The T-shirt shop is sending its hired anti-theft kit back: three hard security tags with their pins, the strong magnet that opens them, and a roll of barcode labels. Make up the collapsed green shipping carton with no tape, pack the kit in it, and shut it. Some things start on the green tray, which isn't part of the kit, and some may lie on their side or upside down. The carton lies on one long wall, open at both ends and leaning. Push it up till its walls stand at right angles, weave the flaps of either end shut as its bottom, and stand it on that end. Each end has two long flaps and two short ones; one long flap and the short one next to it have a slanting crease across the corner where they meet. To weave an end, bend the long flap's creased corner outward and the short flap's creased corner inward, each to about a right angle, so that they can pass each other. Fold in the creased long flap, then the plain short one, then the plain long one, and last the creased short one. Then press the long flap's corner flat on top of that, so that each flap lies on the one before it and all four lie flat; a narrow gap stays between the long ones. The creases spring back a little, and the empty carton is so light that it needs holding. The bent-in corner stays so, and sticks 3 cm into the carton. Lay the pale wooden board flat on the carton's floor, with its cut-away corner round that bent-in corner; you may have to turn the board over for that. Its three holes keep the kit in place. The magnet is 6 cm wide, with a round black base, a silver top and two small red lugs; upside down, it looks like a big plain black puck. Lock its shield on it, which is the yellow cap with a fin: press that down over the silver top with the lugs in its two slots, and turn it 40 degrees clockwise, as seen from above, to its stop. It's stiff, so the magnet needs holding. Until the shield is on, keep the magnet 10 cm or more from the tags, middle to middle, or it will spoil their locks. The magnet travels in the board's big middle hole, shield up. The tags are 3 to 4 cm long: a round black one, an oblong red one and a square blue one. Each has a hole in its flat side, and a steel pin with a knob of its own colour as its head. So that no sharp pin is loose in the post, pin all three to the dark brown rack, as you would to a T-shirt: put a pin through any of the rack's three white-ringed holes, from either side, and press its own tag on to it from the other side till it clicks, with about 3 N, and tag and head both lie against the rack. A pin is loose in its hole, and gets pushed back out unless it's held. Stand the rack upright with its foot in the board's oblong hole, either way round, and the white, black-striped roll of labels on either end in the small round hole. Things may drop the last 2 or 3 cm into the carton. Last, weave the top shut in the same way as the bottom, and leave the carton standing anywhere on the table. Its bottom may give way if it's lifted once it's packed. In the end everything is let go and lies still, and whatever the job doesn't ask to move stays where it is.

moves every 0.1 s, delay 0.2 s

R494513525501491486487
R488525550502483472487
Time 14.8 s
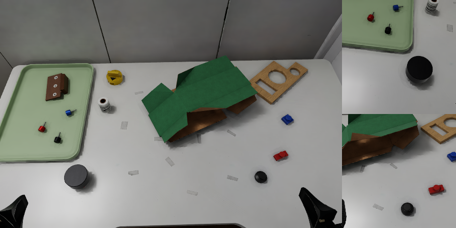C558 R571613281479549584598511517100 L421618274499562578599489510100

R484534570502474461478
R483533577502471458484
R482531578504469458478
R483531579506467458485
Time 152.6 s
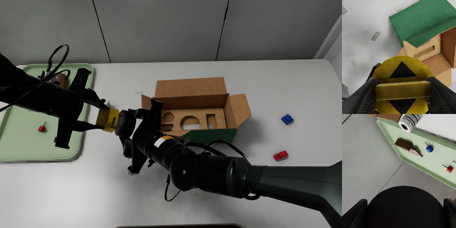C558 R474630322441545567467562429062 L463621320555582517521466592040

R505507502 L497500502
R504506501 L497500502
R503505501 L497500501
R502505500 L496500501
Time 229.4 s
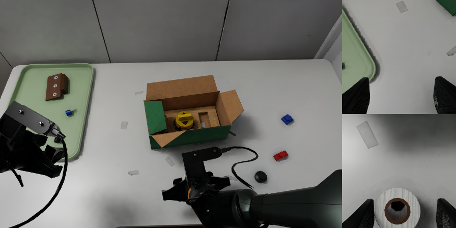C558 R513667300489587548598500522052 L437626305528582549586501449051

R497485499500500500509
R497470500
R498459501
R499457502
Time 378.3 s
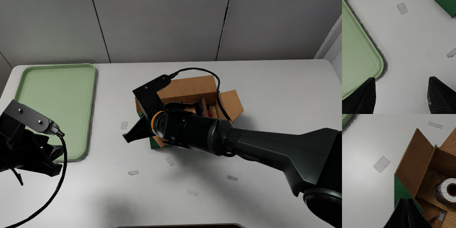C558 R483641334461575553582501558000 L437625306529582550587500450042

R502501496
R502501496
R502501497
R502500497
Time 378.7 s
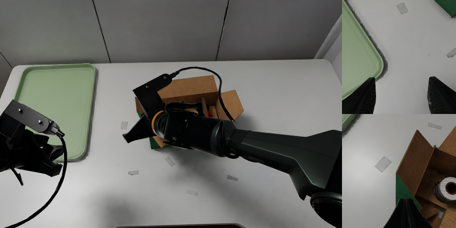C558 R483641334461575553582501558000 L437625306529582550587500450042

R501500498
hold
hold
hold
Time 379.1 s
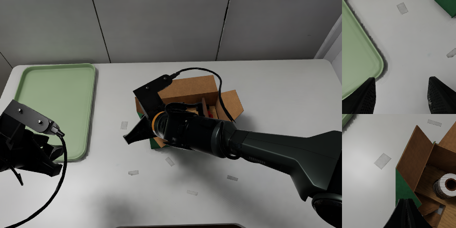C558 R484641333462576553582501558000 L437625306529582550587500450042

hold
R519489494493506497500
R537477487486513494500
R552471480480518493500
R559470479477521492500
R562484478476522492500
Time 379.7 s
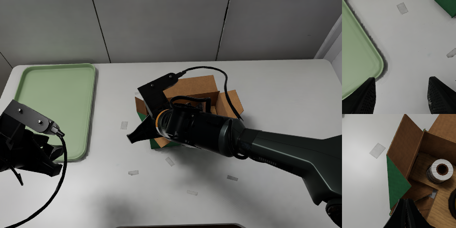C558 R493636329472584547587502549000 L437625306529582550587500450042

R564497476475523491500
R557520478477521492500
R550535481480518493500
R530539489487512496500
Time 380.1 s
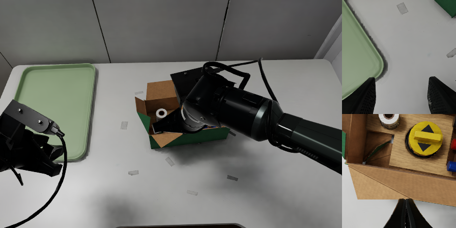C558 R513633322491596528597502526000 L437625306529582550587500450042

R515536496493507498500
R503530503498503500500
R498527506
R497511519
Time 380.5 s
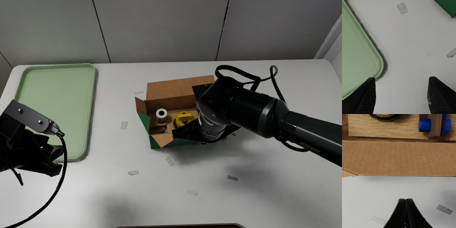C558 R521644318498598517598499517000 L437625306529582550587500450042

R497497531
R496495541
R497499543
R497513541
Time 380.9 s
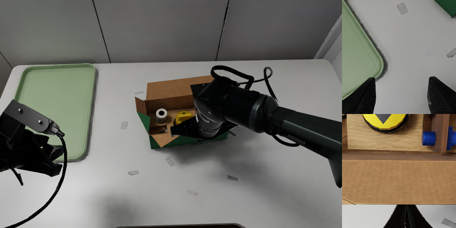C558 R520645326496598519599501516000 L437625306529582550587500450042

R497523540
R498524532
R498522526
R499514518
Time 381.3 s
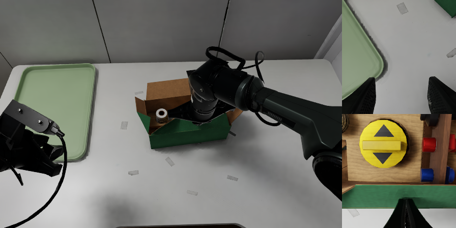C558 R518649336497599516599500516000 L437625306529582550587500450042

R499508514
R499505510
R499505509
R500505508
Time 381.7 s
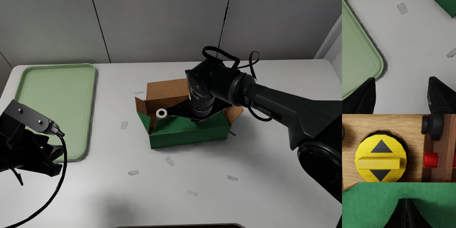C558 R518651338497599516599500516000 L437625306529582550587500450042

R500505507
R500505506
R500503504
R500502502
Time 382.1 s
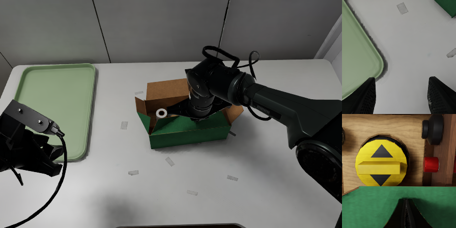C558 R518652340497598517599501516000 L437625306529582550587500450042

hold
hold
hold
hold
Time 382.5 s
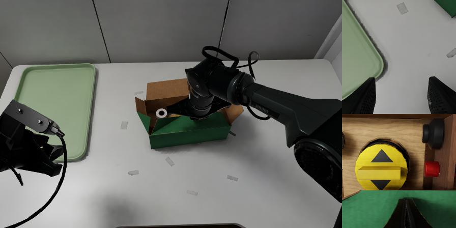C558 R518653340497598517599501515000 L437625306529582550587500450042

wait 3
R502491500
R504482500
R518469504500506505500
R531458507500512511500
R544455512500518516500
R550459513500521518500
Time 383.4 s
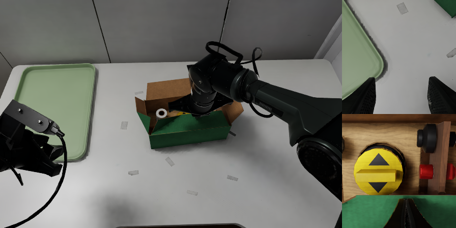C558 R522647343494598519599504511000 L437625306529582550587500450042

R552465512499521519500
R551468512500520519500
R548481511498519518500
R545494510496518517500
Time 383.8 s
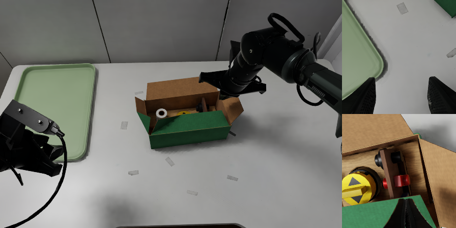C558 R539636351480595522596523486000 L437625306529582550587500450042

R535521506490515513500
R525543504486511510500
R509544501488506506500
R497532500493502504500
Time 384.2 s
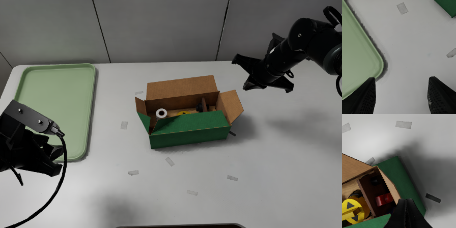C558 R554641355472594520587534465000 L437625306529582550587500450042

R490517501498500503500
R490510502
R481496499
R473484496
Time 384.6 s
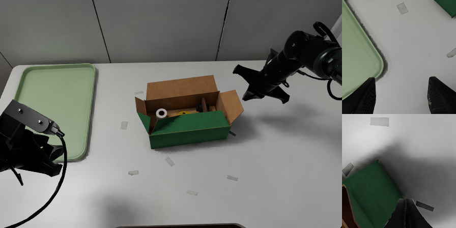C558 R555651356470594515586533461000 L437625306529582550587500450042

R464478495
R461475494
R460482493
R460491492
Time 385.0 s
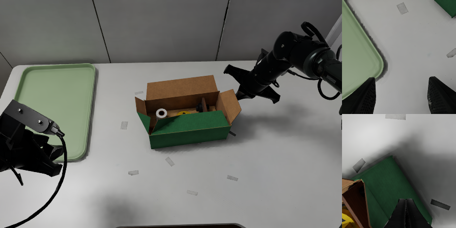C558 R546649356469594515586534462000 L437625306529582550587500450042

R463503491
R466512491
R474517491
R482519490
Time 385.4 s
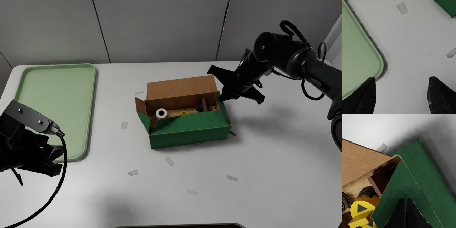C558 R535649353470594515586534462000 L437625306529582550587500450042

R489512492
R492507493
R494494492498501502500
R496484491497501502500
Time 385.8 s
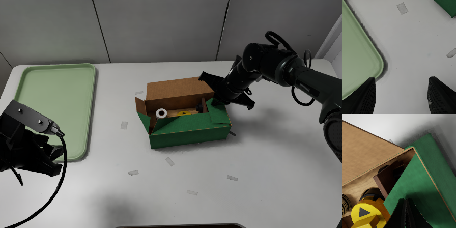C558 R532653353470594517586535463000 L437625306529582550587500450042

R496485491497500502500
R495486492
R496487495
R496488497
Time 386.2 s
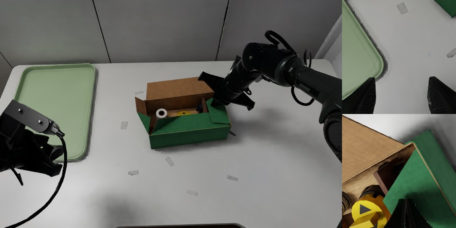C558 R532652351470594514586533462000 L437625306529582550587500450042

R496489497
R495489497
R496491498
R496494498
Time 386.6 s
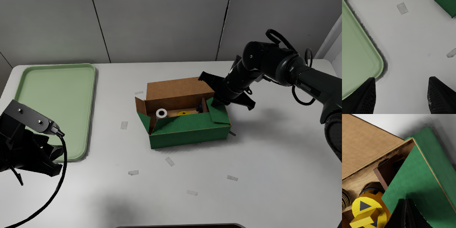C558 R532651351469594515586534462000 L437625306529582550587500450042

R498497499
hold
hold
hold
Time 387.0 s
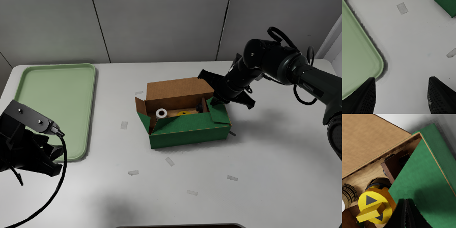C558 R531649351468594515586535462000 L437625306529582550587500450042

L514504519494497496491
L528508539487494491491
L539509555483490487487
L541511560482489486491
L544512560481489485487
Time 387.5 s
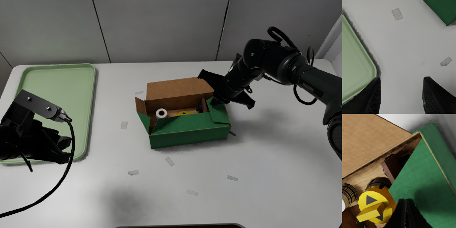C558 R531649351468594515586535462000 L443627315533584542588488454029

L545510560482489485491
L546510558481489485489
L547511555480490485492
L547511553479490484488
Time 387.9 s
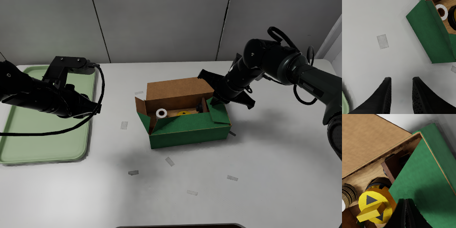C558 R531649351468594515586535462000 L455630336542585531589467470013

L548511552479491484492
L547510551479491485500
L546508549479492485500
L542528543481492487500
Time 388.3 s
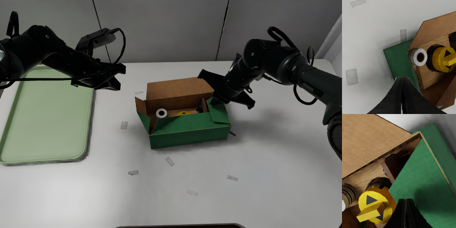C558 R531649351468594515586535462000 L469634357554582520584448489000

L538549538482493488500
L529551522488496492500
L522543508492499496500
L516527500497501498500
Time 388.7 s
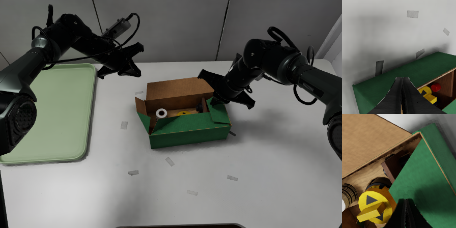C558 R531649351468594515586535462000 L480647372563577512577436508000

L514516500
L511499494
L509487486
L508480476
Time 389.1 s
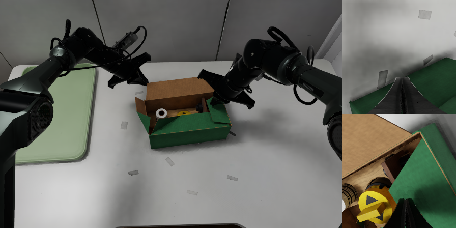C558 R531649351468594515586535462000 L483654371564576509576435510000

L508474473
L508479479
L507487485
L508494490
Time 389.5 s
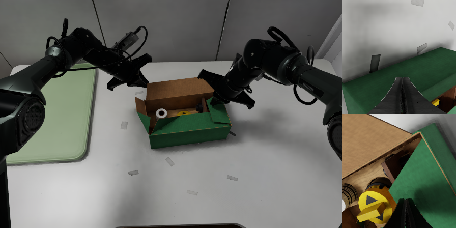C558 R531649351468594515586535462000 L483647365564577509576436510000

L508497493
L505495500
L502493506
L502493506
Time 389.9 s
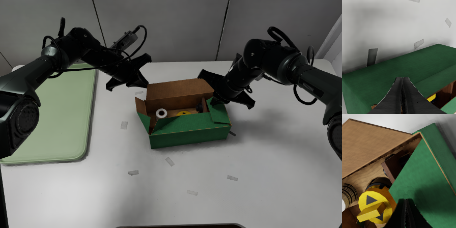C558 R531649351468594515586535462000 L483646364564577510576436510000

L501498502
L501503498
L500504497
L500504498
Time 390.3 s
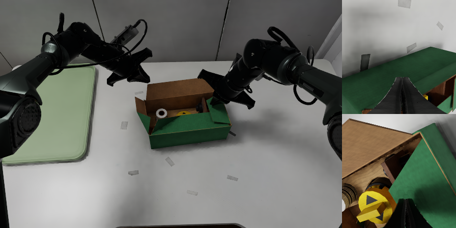C558 R531649351468594515586535462000 L484644366565575511575434508000

L500503498
L500503498
L500502499
hold
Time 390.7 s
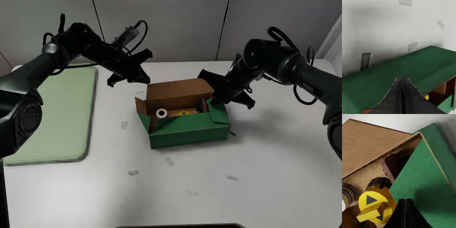C558 R531649351468594515586535462000 L484644365565576510575435508000

hold
hold
hold
R510484486506493496500 L505481502504502503500
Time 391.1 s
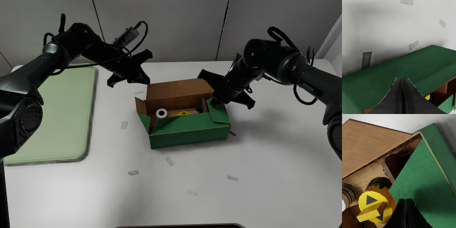C558 R531649351468594515586535462000 L484645365564576509575435508000

R519468472512486493500 L511461503507505506500
R529465457518477489500 L522457507515510511500
R536471451522472487500 L533461508521514515500
R539478449524469485500 L543483510526518519500
R540481450525468485500 L547503513529520522500
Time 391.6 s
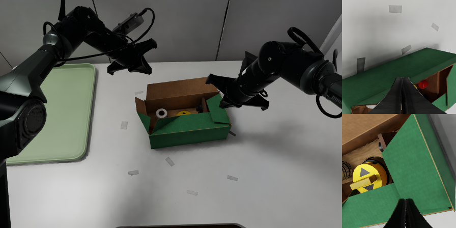C558 R538637338470593523593533484000 L489632369557581515582443493000

R541481451526468484500 L541528513526517521500
R542481451526468484500 L533543512522515518500
R541481450526469484500 L522541513515509510500
R541481449525469484500 L513535512509505505500
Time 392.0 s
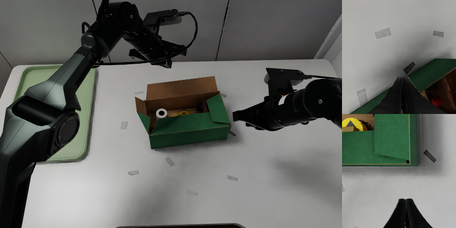C558 R551629321472588538595520525000 L502638373542587527588469463000

R525489465516478489500 L508526508504502501500
R510497481507487494500 L506519507
R501502494502495498500 L506504492
R501504498 L506491478
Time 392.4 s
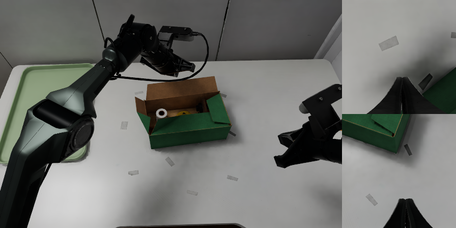C558 R561623309470581550585500552000 L505648375539587530587475458000

R501504499 L508483467
R501504500 L510476463503501499500
R501503500 L511486459503501499500
R501502501 L511498458
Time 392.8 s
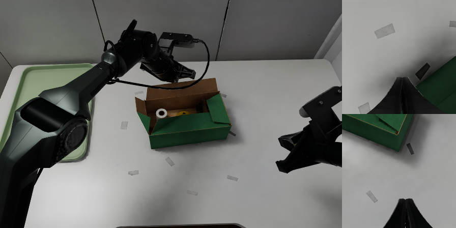C558 R561624309469581549585500553000 L506646367538587530587476458000

L511513462
L511523467
L509523478
L506520485
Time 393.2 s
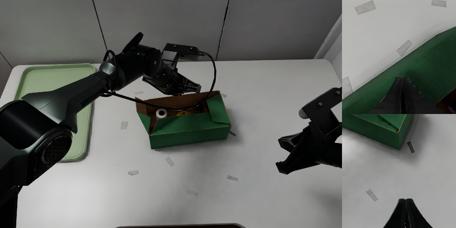C558 R561624308469582549585500553000 L508649355538587531587477457000

L505513489
L504509491
L501499489
L498490488
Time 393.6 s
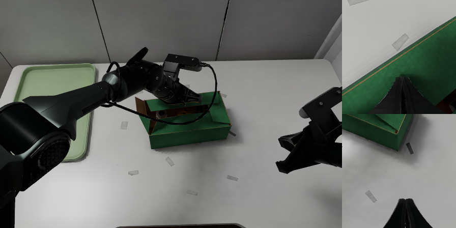C558 R561624309469581550585500553000 L509651354539586534587477457000

L485476486493491498500
L472462487489481496500
L459457490486470494500
L449459494485464494500
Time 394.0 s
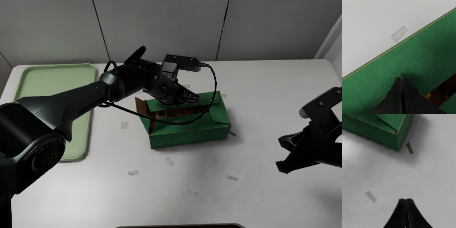C558 R561624309469581550585500553000 L507646350538587530590473465000

L440470495482459493500
L437479493480456493500
L436486492480455493500
L438490491480456493500
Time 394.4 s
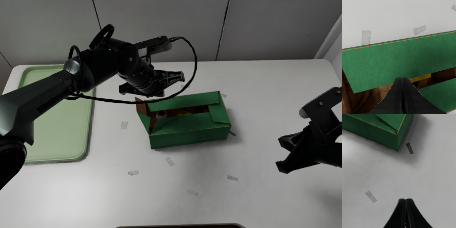C558 R561624309469581550585500553000 L489634348532590530593464511000

L449517492484463494500
L459543494487470495500
L480545497492482496500
L496534502497491497500
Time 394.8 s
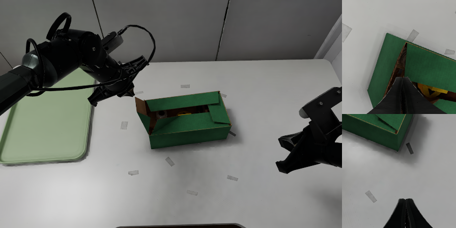C558 R561624309469581550585500553000 L471637345524594524575466556000

L505522506501497498500
L506516506
L518505504
L531494503
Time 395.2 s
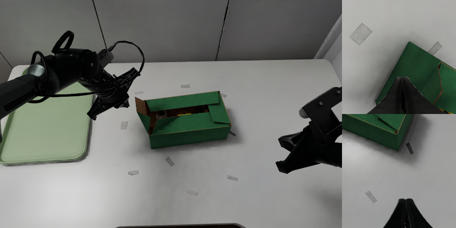C558 R561624309469581550585500553000 L469646346524594524571466562000

L542493504
L545497505
L542511504500500499500
L538522502
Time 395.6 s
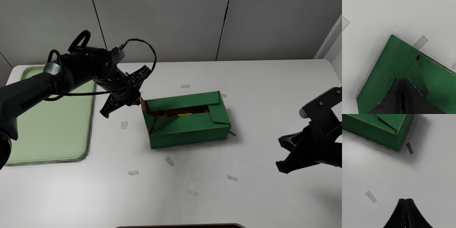C558 R561624309469581550585500553000 L480645348525594524570465562000

L527524500
L520521499
L513513498
L510509498
